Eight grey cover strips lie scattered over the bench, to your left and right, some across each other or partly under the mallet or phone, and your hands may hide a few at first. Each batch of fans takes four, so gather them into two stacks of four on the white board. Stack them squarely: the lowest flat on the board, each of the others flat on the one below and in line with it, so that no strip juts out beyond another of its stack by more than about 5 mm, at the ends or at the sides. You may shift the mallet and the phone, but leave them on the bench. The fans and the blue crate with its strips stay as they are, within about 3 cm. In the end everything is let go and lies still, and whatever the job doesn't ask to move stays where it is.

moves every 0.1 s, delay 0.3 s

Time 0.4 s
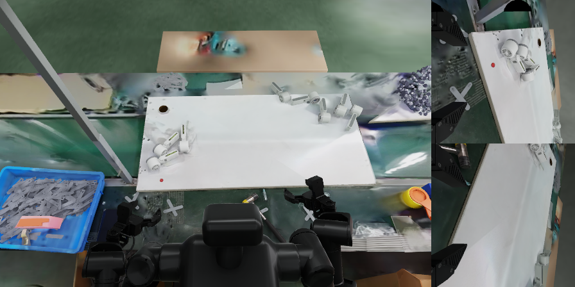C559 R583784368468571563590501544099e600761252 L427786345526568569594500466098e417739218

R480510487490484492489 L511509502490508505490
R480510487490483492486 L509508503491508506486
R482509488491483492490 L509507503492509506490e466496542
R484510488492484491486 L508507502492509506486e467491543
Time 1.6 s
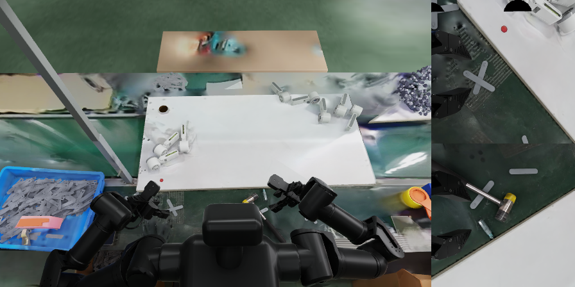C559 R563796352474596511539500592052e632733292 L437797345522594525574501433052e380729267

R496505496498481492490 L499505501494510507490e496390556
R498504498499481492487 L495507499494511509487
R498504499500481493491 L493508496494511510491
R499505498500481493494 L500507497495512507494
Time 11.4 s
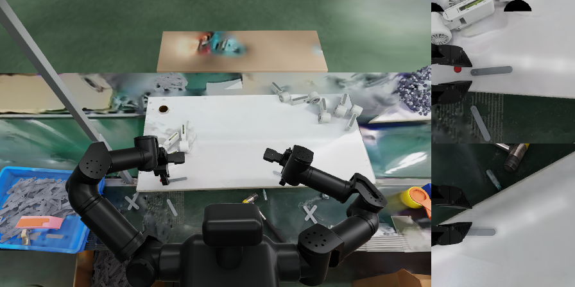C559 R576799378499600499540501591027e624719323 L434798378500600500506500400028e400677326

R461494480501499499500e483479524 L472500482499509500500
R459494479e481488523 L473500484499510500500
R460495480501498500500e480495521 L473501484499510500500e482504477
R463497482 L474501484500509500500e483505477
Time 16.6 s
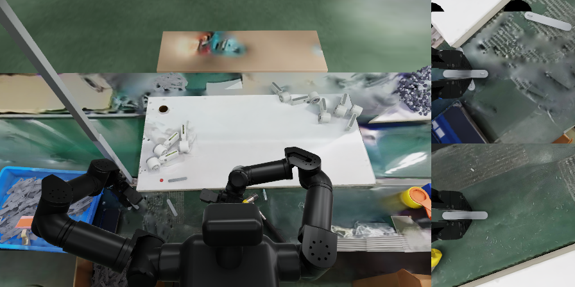C559 R512809340500600499533501594015e582712351 L396809355500600500438500422015e382682303

R514476512501501500490 L516477507501492500490
R523484517 L525485510501491500490e500497498
R528492519 L532493510500492500490e501503504
R528496520500501500490 L534497512500491499490
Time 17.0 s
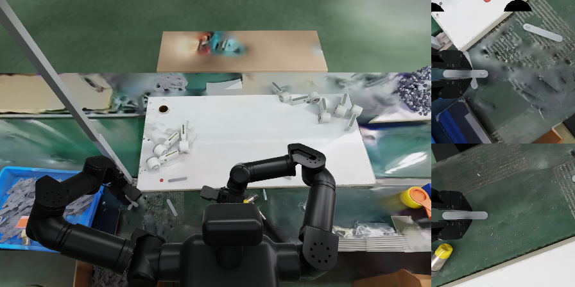C559 R515800342500600500533500594015e585708351 L398800356500600500445500417015e383679301

R529498520500502500490 L534500511500491499490
R530499520e526502488 L533500511500491500490
R530499519500502501490 L533500510500492500490
R529499519 L532500510500492500490
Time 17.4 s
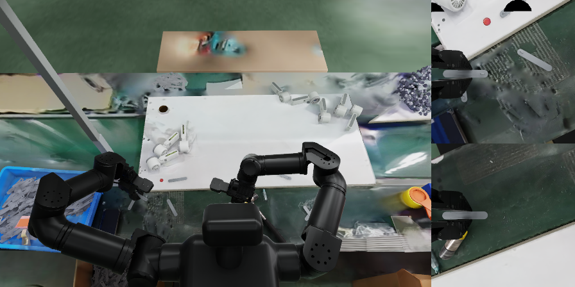C559 R526798350500600500534500594015e595706348 L410798361500600500457500410015e384679304

R530499520501502500490 L531500510500491500490
R530499519 L531500510500491499490
R530499518500502500490e518490489 L530500509500492499490
R529499519e517486489 L528500509500492500490
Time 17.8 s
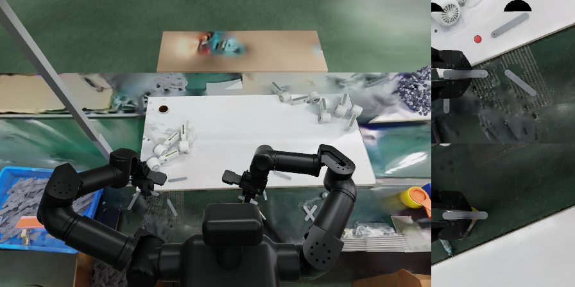C559 R538798358500600500536500593015e604706344 L422798366500600500471500404015e388678312

R531498521501502499490 L527499509500491500490
R531498519 L527499509500491500490
R530498518501502500490 L524500508500491500490
R530499518e515487488 L522500508500491500490e509508513
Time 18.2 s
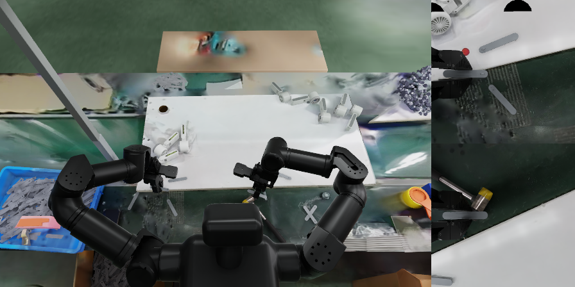C559 R550799365500600499538500593015e611703339 L433798370500600500485500401015e393679319

R530499517e513484489 L518499508500491500490e507508511
R532498519501502499490 L518499507501491499490
R519498511 L510499505501495500490
R517499509 L507499502500495500490
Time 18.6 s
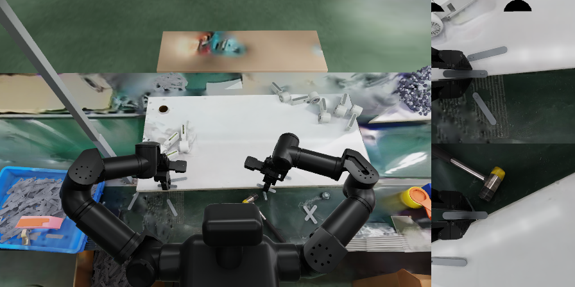C559 R561798373500600500539500592015e616701335 L441798373500600499499499400015e397680325

R518499511 L506499502500493500490
R520499512e505489494 L507499503500494500490
R512499507e502489497 L505499502
R512498507 L504499502500498500490
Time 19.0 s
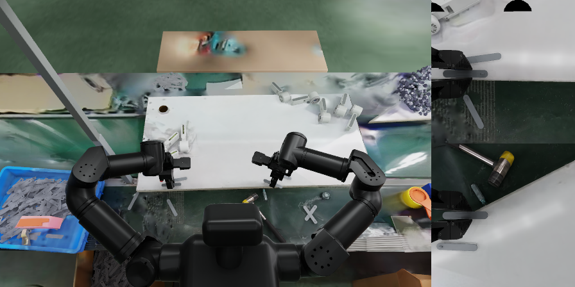C559 R569798378500600500540500592015e619698333 L445798374500600500508500400015e399682328

R511499506 L503500502500497500490
R511499507500502500490 L503500502500497500490
R509499505 L503499501
R507499505 L503499501500498499490
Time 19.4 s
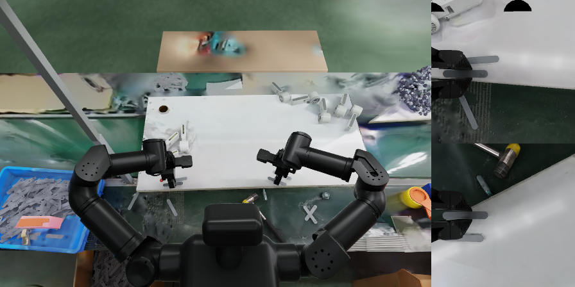C559 R573798381500600500540500592015e620696331 L446798375500600500513500401015e401682329

R506499504 L502499501
R506499504 L501499501500498500490
R507499504 L502499501
R507499504 L503499501501498500490
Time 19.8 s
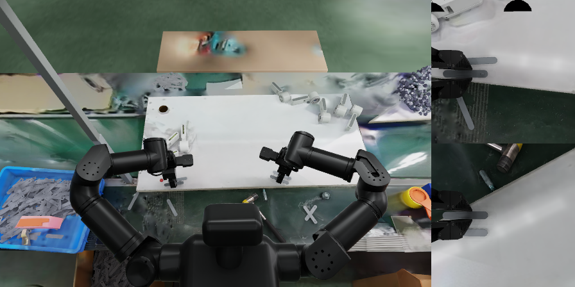C559 R575798382500600500541500591015e621695331 L447798375500600500515499401015e401682330

R504499503
R502499501
hold
Re500495500
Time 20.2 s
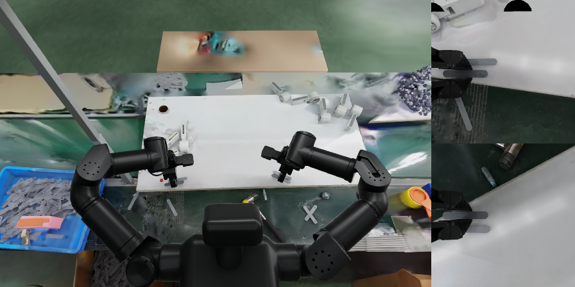C559 R577798383500600500542500591015e621695330 L447798376500600501518501402015e401683330

Re500495500
R501498502
R501499502
hold
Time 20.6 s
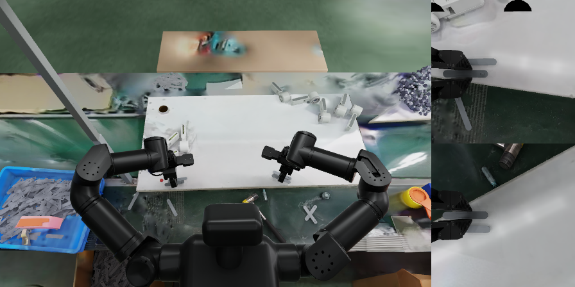C559 R577798383500600500542500591015e621694330 L448798375500600500518500402015e401683330

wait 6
R502500506 L502501507
R505500512 L504501514
R506503515 L505503519
R506505515 L505506519
R504507509 L504508512
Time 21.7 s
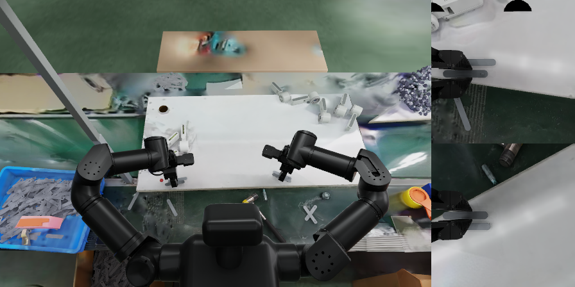C559 R579798386500600500542500591015e620694331 L448798378500600500518500402015e403683331

R503508504 L502509507
R501508500 L500507503
R500507499 L499505502
R499505498 L500503501
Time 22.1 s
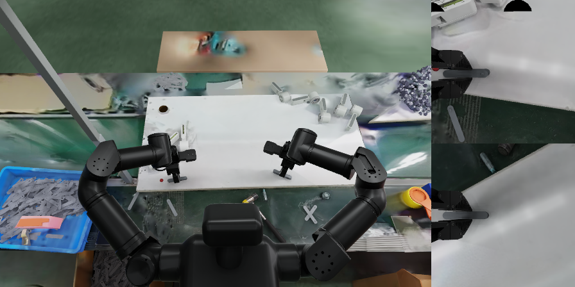C559 R580800391500600500542500591015e619694332 L450801382500600500518500402015e406685334

R499503498 L499503501
R499502499500500500514 L500501501500500500514
R499501499500500500514 L500500502500500500514
R502493493500502500511 L494492499500496499511
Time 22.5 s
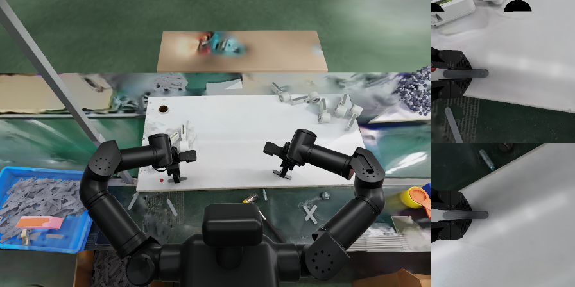C559 R581802391500600500542500591015e619695333 L450802382500600500518500402015e406686335

R505485488500505500505 L489485496500491498505
R510487481500508501500 L481487492501487497500
R514494475500508501500 L476494488502486497500
R517499470499509500500 L472498485502486497500
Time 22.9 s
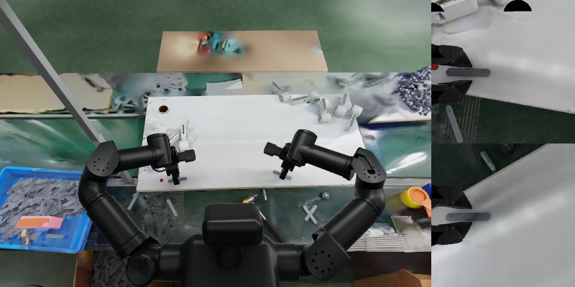C559 R582800388501600500545500589027e621695330 L448800381502600499525499403027e403686332

R516499470500509500500 L472499484501486497500
R515500470500509500500 L471500485501485496500
R516501468499509500500 L471500485502485497500
R516500469499508501500 L472500484502485497500
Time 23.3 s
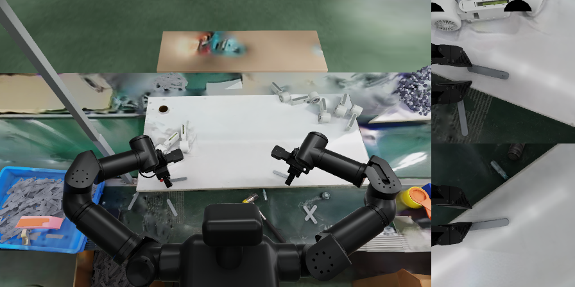C559 R588798378500600501556499583027e628695322 L437798375506600503544500410028e392688321

R516500469500509501500 L473499485502486497500
R516500470500509500500 L472499485502485497500
R516500470500509500500 L473499485502485497500
R516499470500509500500 L473500485503486497500
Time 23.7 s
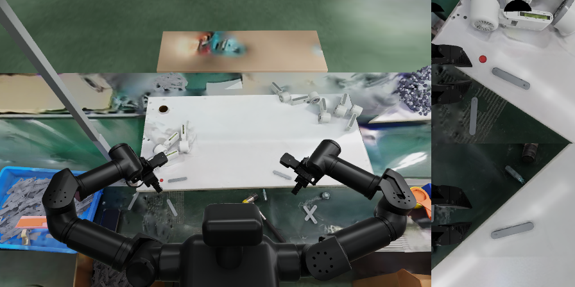C559 R596798366500600500567500574027e634698311 L425798369509599508563500422028e382693306

R516499469500509500500 L473500486503486497500
R516500470500509500500 L473500486503485497500
R516502470500509501500 L473500487504485498500
R515503473500508501500 L476501489504486498500
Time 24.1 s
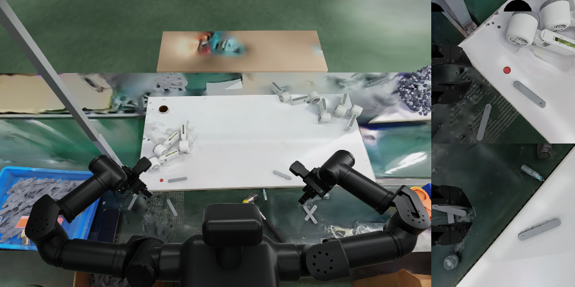C559 R603798354501600500576499565027e639700298 L413799362511599513578500437028e376704289

R513504477500507500500 L481502491503489498500
R510504481500505500500 L484501493502491498500e502510478
R504503487 L492501496501495499500e500500488
R503503490499502500500e500496492 L490502497501496500500
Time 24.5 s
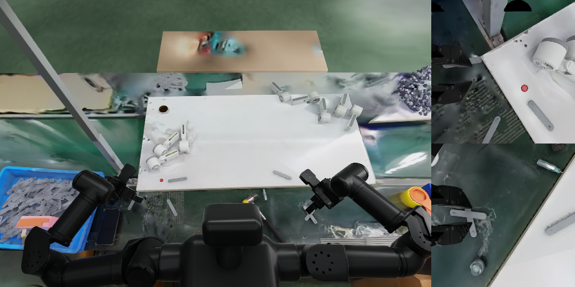C559 R609799344500600501583499556027e642703286 L403800357510598520589500454028e375715274

R504504490499503500500e500495492 L490503496501495500500
R505504488499503500500 L491503495501495499500
R504503490 L493501497501496499500
R503502493500501500500 L495501498501497500500
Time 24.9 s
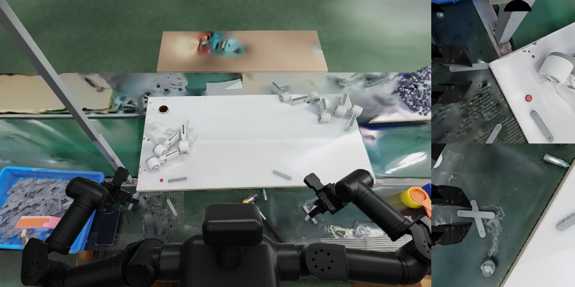C559 R611800340500600501585500552027e642703280 L399801354509597522592500461028e376718268

R502502494500502500500 L495501498501498500500e499494495
R502502494 L496501498501498500500e499492495
R501502493 L493502497500497500500
R502502493500501500500 L494502497500497500500
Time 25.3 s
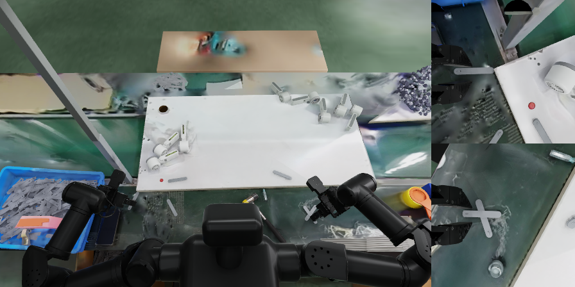C559 R613801337500600501587500550027e642703277 L397801353509597524594500465028e377720265

R501502495e500493498 L496501499
R500501497e500493501
R499501497
R498500499
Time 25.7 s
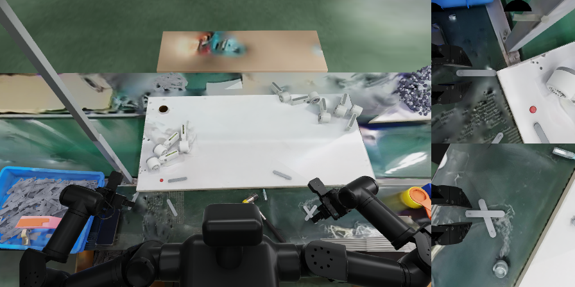C559 R614802336500600501588500548027e642702275 L395802352508597524595500468028e377719263

hold
hold
hold
R498509498 L499509501
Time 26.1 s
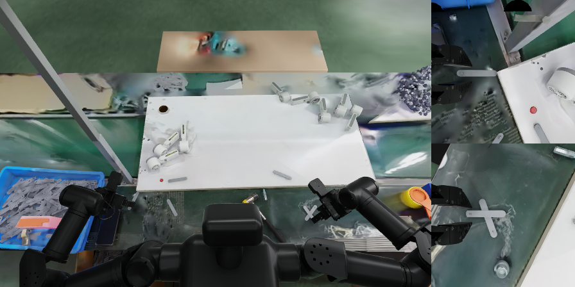C559 R614802335500600501588500548027e642701275 L395802352508597524595500468028e377719263

R498519497 L499518501
R498520495 L499520497
R499515496 L500516497
R500510498 L500510498
R501506499 L500507498
R501503499499500500479 L500504499500500500478
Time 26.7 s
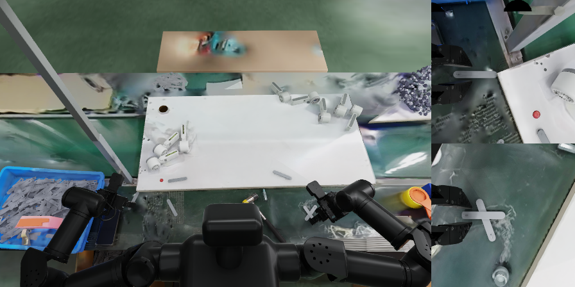C559 R613808335500600501587500548027e642702276 L395808353508597525595500468028e377719263

R500502500499500500479 L500503499500500500478
R500501499500500500485 L500502499500500500485
R500501499500500500492 L500501499500500500492
R500494499500500500492 L499500496500500500492
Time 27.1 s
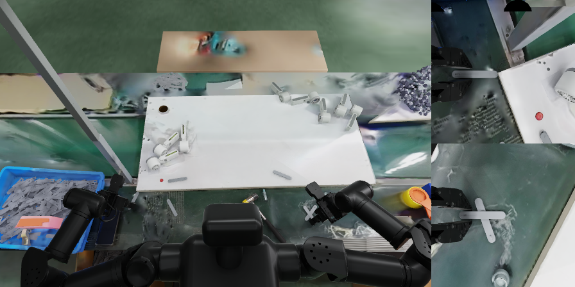C559 R613810335500600500587500548015e642702277 L395809353508596525595500468015e377719263

R500486499500500500492 L498498494499500500492
R499477502500497500490 L499492494
R498473505501495500490 L500486497
R493477516501492500490e500492511 L503478500501506500490
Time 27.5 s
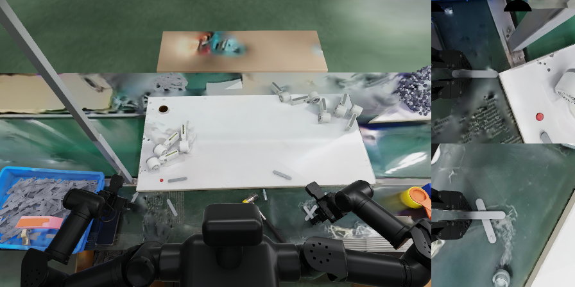C559 R613808334500600500587500549015e642701277 L394809352508597524595500468015e377719262

R490483523501490500490e500494523 L507471503501511500490
R487493526500489500490 L518478509500515500490e495482512
R487498527500490499490 L527488513500518500490e494481522
R485500529500490499490 L532496513500520500490
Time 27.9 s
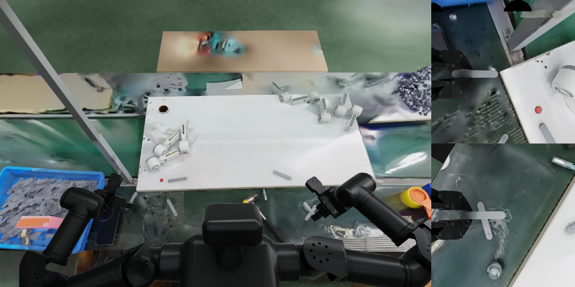C559 R611799339499600500582500558015e642700281 L395801351510597524592500461015e376717263

R485499529500490500490 L533500513500519500490
R485499529501490500490 L533501513500519500490
R486499529501490500490 L533502512499519500490
R485500528500490500490 L533502512499519501490
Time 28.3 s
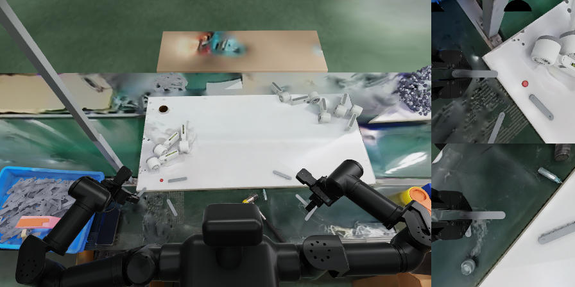C559 R605798350500600500572500569015e640701293 L407797358516596521579500438015e375711272

R486500528500490500490 L532502513500519501490
R486500527500490500490 L532502513499519500490
R486500528500490500490 L531503513499519500490
R491500517500494500490 L517502507500511500490
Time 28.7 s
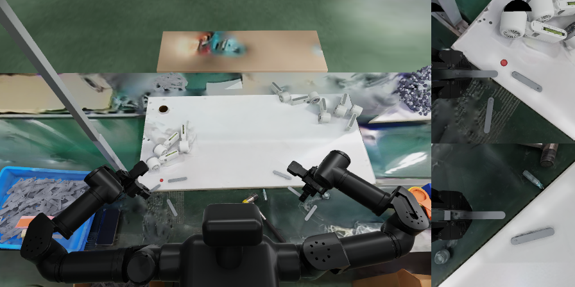C559 R598798362500600500562500579015e637702304 L421797364521596516558501419015e375707285

R492500514500495500490 L514502505499509500490
R492500515500494500490 L518502507499511500490
R491500516500494500490 L520502508500511500490
R496500509500497500490 L509503503500506500490
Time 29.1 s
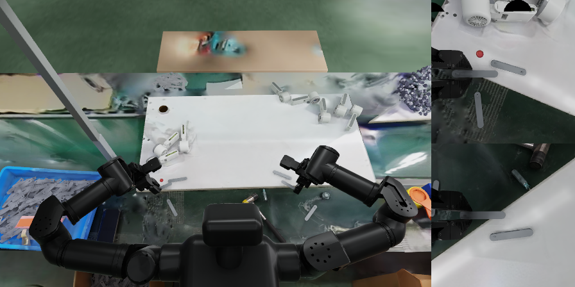C559 R594798370500600500553500585015e634703312 L430797369524596511541500409015e377704295

R497500507500497500490 L507502503499505501490
R497500507500497500490 L509501503499506501490
R496500508501497500490 L510501504500506500490
R497500506500498500490 L507502503500504500490
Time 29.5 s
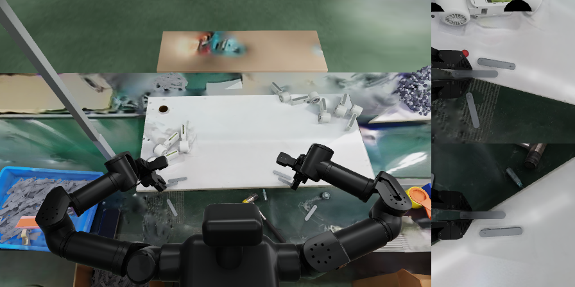C559 R592798374500600500547501588015e632703315 L435797372525597508530500405015e379703302

R498500505500498499490 L505502502499504500490
R499500505 L505501501499504500490
R498500504500498500490 L504502501
R498500504 L505502501500503500490
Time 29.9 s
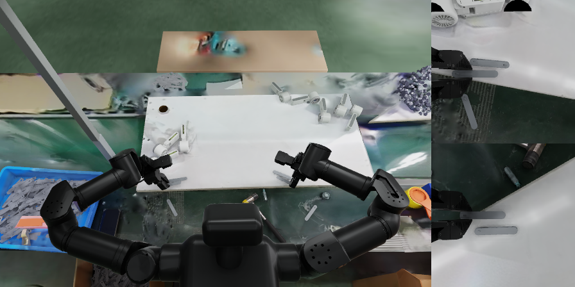C559 R590798377500600500544500590015e631703317 L439797373526596506523500403015e380702306

R499500504500498500490 L505501501500503500490
R499500503 L503501500
hold
hold
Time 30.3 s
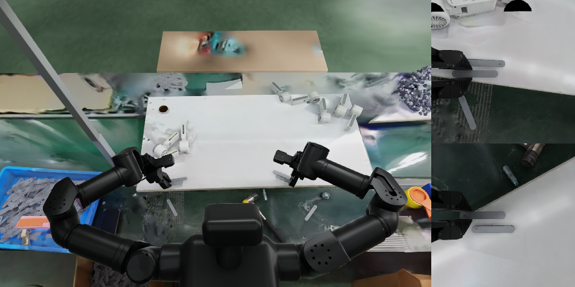C559 R589798378500600500542500591015e631703318 L441797374526597505519500402015e381702308

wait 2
R500500508 L503501506
R499500516 L506501514
R499502520 L507502518
R499504519500501500490 L507504518501501500490
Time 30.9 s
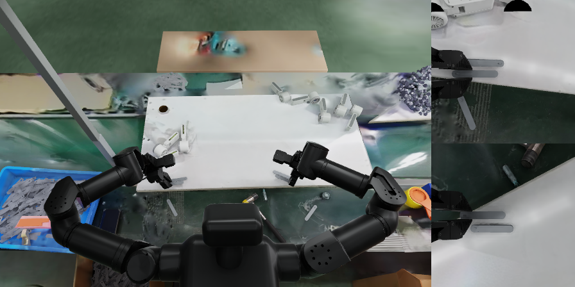C559 R589798379500600500542500591015e630702320 L442798375526597504519499402015e382702310

R500506512 L504505512
R500506505 L502505506
R500506501 L500505502
R500506500 L501504501
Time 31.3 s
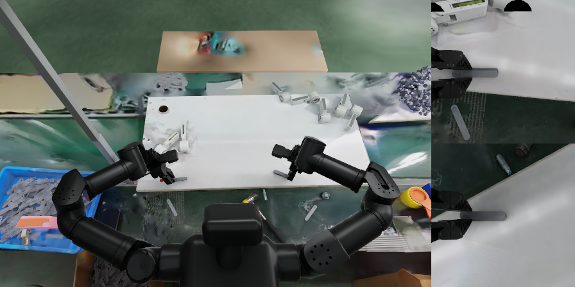C559 R589799386500600500542500591015e627703323 L444799381526597505518500402015e385701315

R500504499 L500503500
R500503498 L500502499
R500502499500500500514 L500501500500500500514
R500501499500500500514 L500501500500500500514
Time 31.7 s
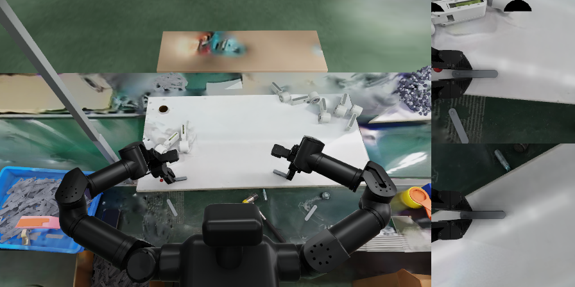C559 R589801387500600500542500591015e626703324 L445801382526597505518500402015e386702316

R503494493500495500511 L500494493500505501511
R506488487500489500505 L500487487500510502505
R511490479500485500500 L501490479500514503500
R514495473500483500500 L501496474500516503500
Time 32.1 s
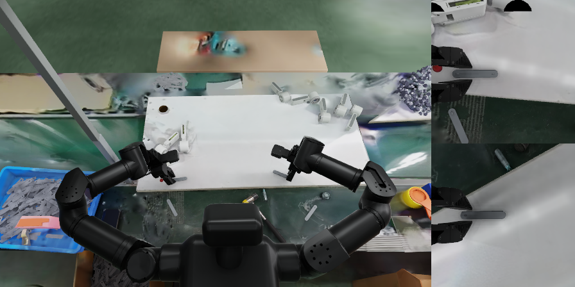C559 R589801386500600500539500592026e628703322 L444800381525597504515500401026e386702315

R516500469500483500500 L501499471499516503500
R515501469500483500500 L501499473500516504500
R514501469499483500500 L501500474501517504500
R513500470499483501500 L501501474500517503500
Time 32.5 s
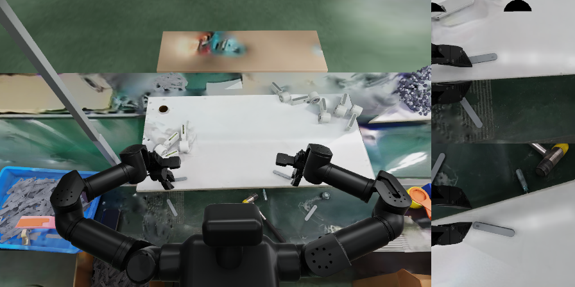C559 R594798377500600501516499599027e634701310 L444798371521598499494500400028e384700312

R513501472500483501500 L501503477500516503500
R514501472500484500500 L501504479501517503500
R513502472500483500500 L501504481501517503500
R512503473500483501500 L501504482501516503500
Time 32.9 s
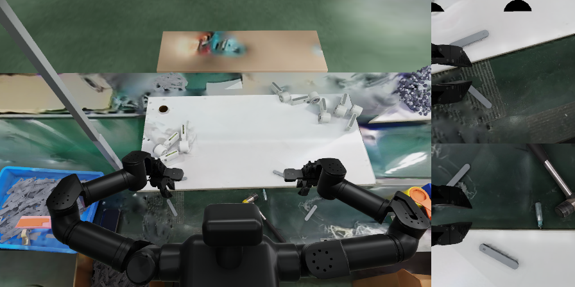C559 R600798366500600500489500599027e640703294 L444798362514599495470500405028e382700310

R512504475499484500500 L501504485502516503500
R513505479499484500500 L501504487502516502500
R509503487500491500500 L500503492501510501500
R509503489500492500500 L500502494501509502500
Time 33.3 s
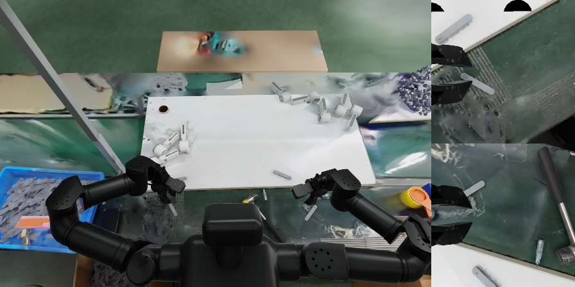C559 R604799355500600500464500593027e642705281 L445800356508600495448500415028e382700309

R506503488500488500500e500494492 L500502494501512502500
R507504489500490500500e500494494 L502502494501511501500
R507504490499490499500 L500502496501510502500
R506503492500490499500 L500501496502510502500
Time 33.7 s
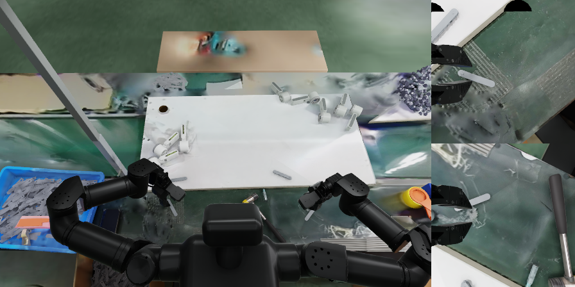C559 R607800351500600500450500587027e642705275 L445801353505600496436500423028e382700309

R505502494500491500500 L500501495502509501500
R504502495500494500500 L501501496500506500500
R504502496500494500500 L500501497500506501500
R503502495500492500500 L499501498502508501500
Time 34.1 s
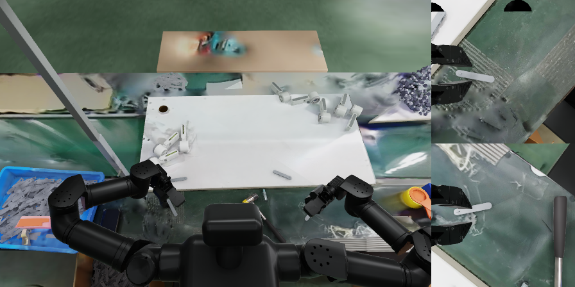C559 R609801347500600500436500577027e642703274 L445802351502600498424500435028e383699310

R505502495500492500500 L500501496502509501500
R504501495500492500500 L501501495501508501500
R503501497500495500500 L501501497500505501500
hold
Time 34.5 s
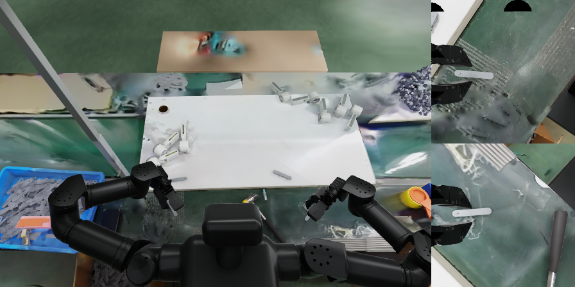C559 R610802346500600500429500570027e642703274 L444802351501600499419500442028e383699310

hold
hold
hold
R501509500 L500509499
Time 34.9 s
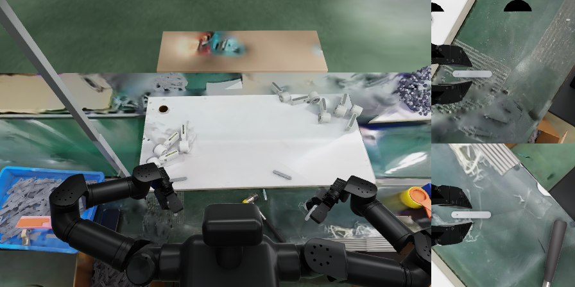C559 R610802345500600500425500566027e642703274 L445802350500600499415500447028e383699312

R501518499 L501518499
R500519497 L500519499
R500515497 L500515499
R500510499 L500509500
R500506499 L500506499
R500503499500500499479 L499503500501500500478
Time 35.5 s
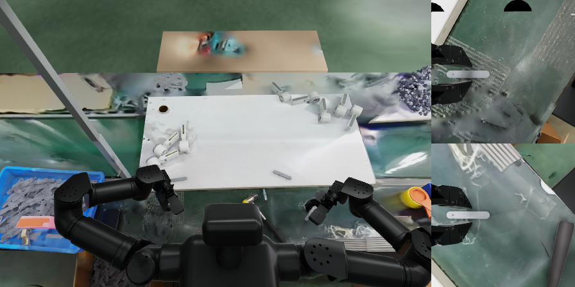C559 R611808345499600500425499566027e642704276 L445809350500600499415500447028e384700314

R500502499500500499479 L499501500501500500478
R498501499500500500485 L500501500500500499485
R498501499500500501492 L500501500500500499492
R498493499500500501492 L500494500500499500492
